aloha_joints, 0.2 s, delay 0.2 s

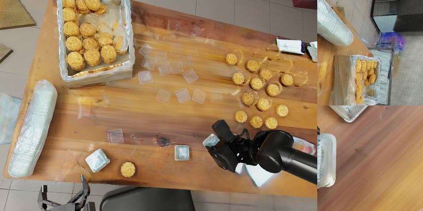R joints 24 -123 5 -124 -122 35 -15, 341 -357 88, 19 6 -98, 31 -95 0, 61. L joints 5 8 10 -156 20 78 -1, 463 227 232, 96 -15 -25, -15 -99 2, 105. Camera 481 37 948, 12 -25 -96, -37 -91 19
[0.081, 0.142, 0.183, -2.723, 0.341, 1.355, -0.024, 1.00, 0.417, -2.141, 0.085, -2.163, -2.132, 0.603, -0.257, 0.59]

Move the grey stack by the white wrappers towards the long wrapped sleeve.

[0.081, 0.142, 0.183, -2.723, 0.341, 1.355, -0.024, 1.00, 0.653, -2.396, -0.170, -2.018, -2.166, 0.588, -0.196, 0.57]
